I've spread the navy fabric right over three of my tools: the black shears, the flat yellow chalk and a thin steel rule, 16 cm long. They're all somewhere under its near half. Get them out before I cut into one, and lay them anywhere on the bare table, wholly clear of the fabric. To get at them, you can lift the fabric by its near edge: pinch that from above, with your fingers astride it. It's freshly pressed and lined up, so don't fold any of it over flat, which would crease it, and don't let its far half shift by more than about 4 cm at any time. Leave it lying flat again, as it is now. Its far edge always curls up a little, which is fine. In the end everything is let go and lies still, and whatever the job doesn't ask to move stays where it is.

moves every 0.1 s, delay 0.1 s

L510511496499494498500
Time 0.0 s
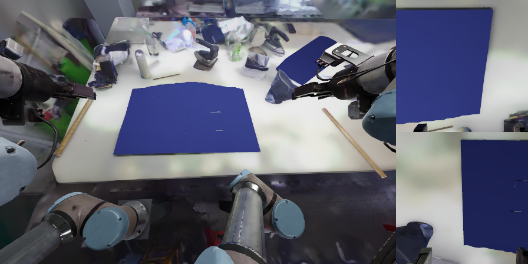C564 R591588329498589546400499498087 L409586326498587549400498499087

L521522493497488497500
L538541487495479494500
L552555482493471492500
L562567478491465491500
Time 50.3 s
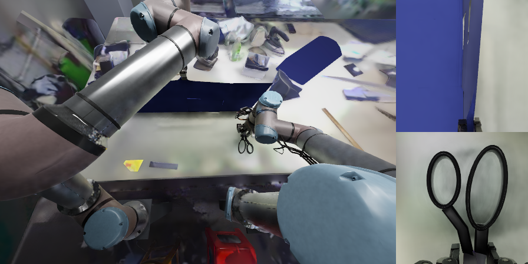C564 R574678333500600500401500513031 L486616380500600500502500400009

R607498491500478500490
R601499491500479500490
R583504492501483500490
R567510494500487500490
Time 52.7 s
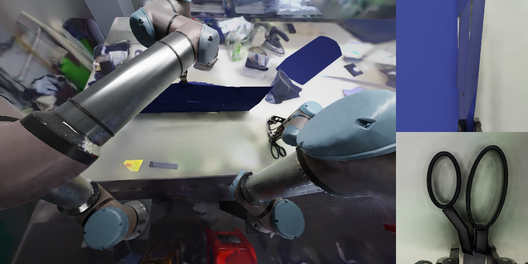C564 R616688329500600500401500485032 L486618374500600500502500400009

R500477500500500500518 L502537423
R501455497500500500518 L502544423
R502437496 L502549424
R504424489 L501554428
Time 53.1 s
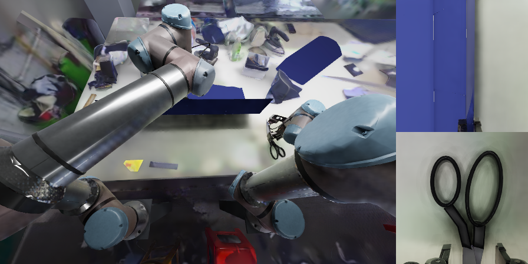C564 R616684329500600500401500485049 L487626356500600500502500400009

R506416484 L501558431
R506418481 L501563435
R506423480 L501567439
R505438483 L501571443
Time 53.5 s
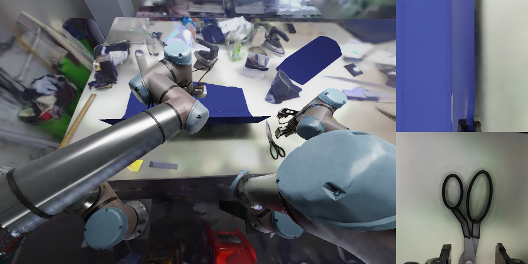C564 R617665326500600500401500485049 L487640340500600500502500400009

R504451486 L500573446
R503468490 L500573446
R502480494 L500572445
R501489497 L500574448
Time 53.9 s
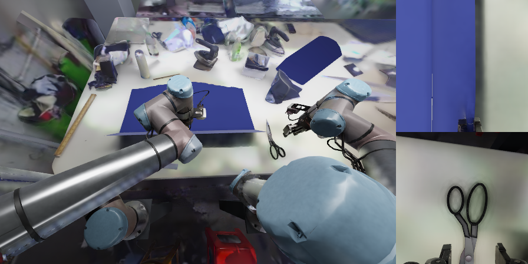C564 R618653323500600500401500485049 L488657326500600500502500400009

R501494499 L500575451
R500497500 L500570461
L500565470
L499554480
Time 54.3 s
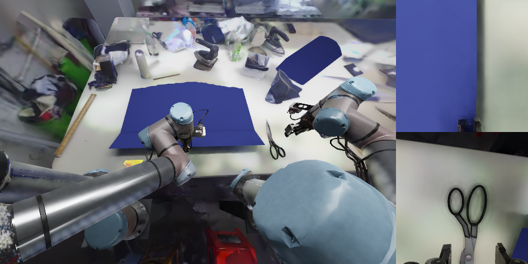C564 R618651322500600500401500485049 L488675315500600500502500400009

L499544487
L499530493
L499519496
L499511498
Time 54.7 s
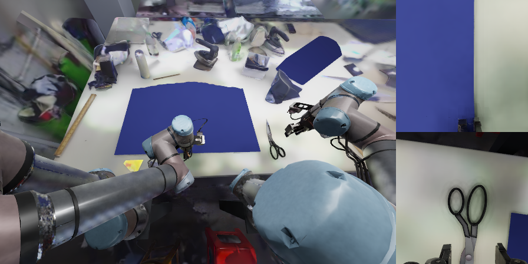C564 R618650322500600500401500485049 L488686311500600500502500400009

L499506499
L499503499
hold
hold
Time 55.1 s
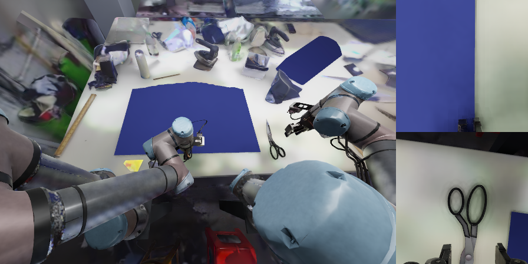C564 R618650322500600500401500485049 L488688311500600500502500400009

hold
hold
hold
L500499500500500500525
L500498500500500500525
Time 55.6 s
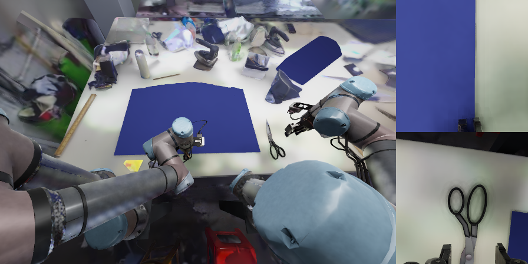C564 R618650322500600500401500485049 L487688311500600500502500400009

L500483500500500500525
L500468500500500500525
L492445501500500500519
L484427502500500500505
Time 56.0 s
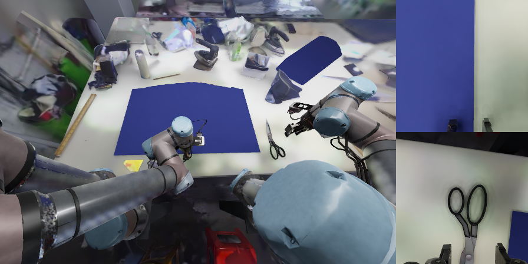C564 R618651322500600500401500485049 L487685311500600500502500400031

L466419503
L450416503
L436418503
L427420503
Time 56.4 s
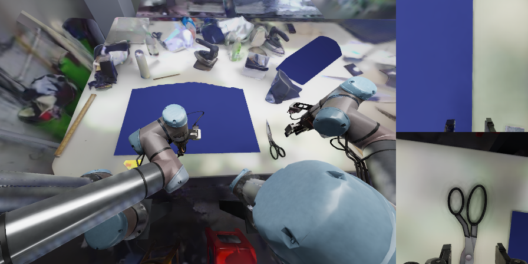C564 R618651322500600500401500485049 L481667311500600500502500400034

L421422503
L418424503
L417425503
L417425503
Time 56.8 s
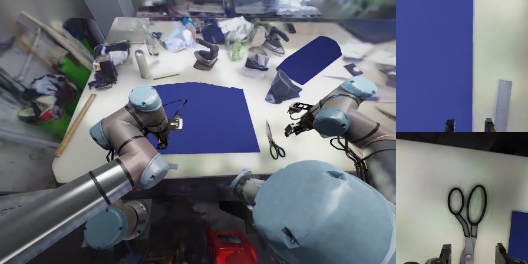C564 R618651322500600500401500485049 L462648312500600500502500400034

L417425502
L417425502
L417425502
L417425502
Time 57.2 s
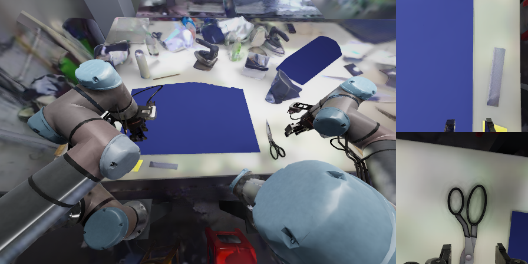C564 R618651322500600500401500485049 L442630314500600500502500400034

L421429502
L425433502
L439446502
L452457502
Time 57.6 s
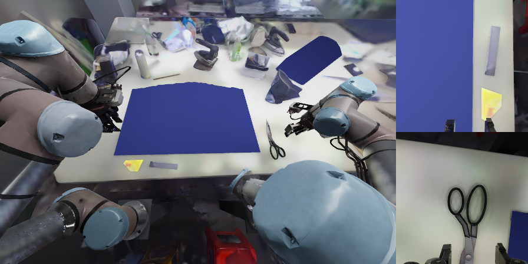C564 R618651322500600500401500485049 L423613314500600500502500400034

L469472501
L481483501
L490491501
L495495501
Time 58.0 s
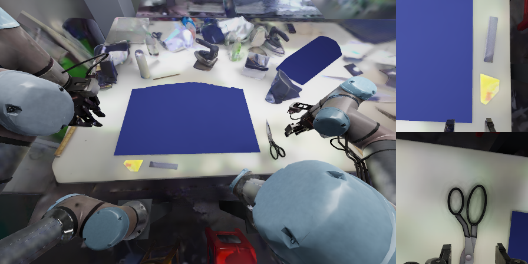C564 R618651322500600500401500485049 L414605315500600500502500400034

L498498501
hold
hold
hold
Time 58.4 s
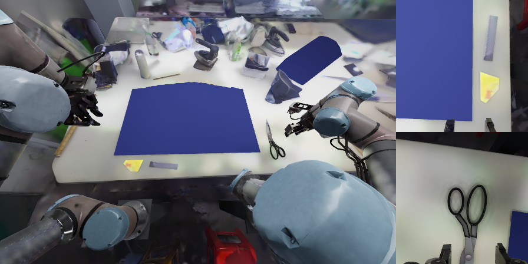C564 R618651322500600500401500485049 L413604315500600500502500400034

hold
hold
hold
hold
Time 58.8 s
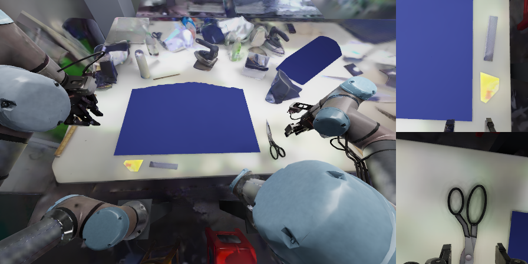C564 R618651322500600500401500485049 L413604315500600500502500400034

hold
hold
hold
hold
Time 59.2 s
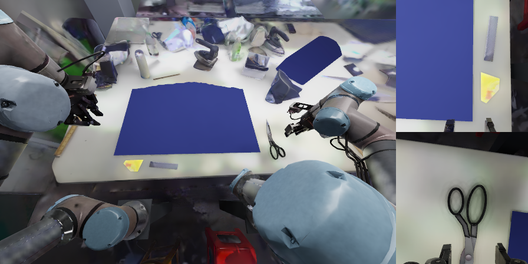C564 R618651322500600500401500485049 L413604315500600500502500400034

hold
hold
hold
hold
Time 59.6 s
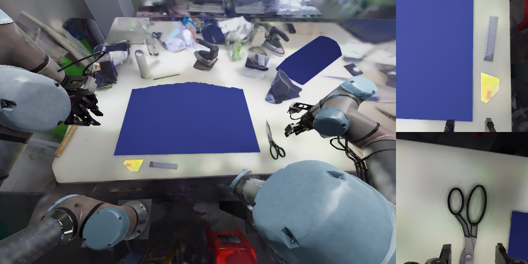C564 R618651322500600500401500485049 L413604315500600500502500400034

done
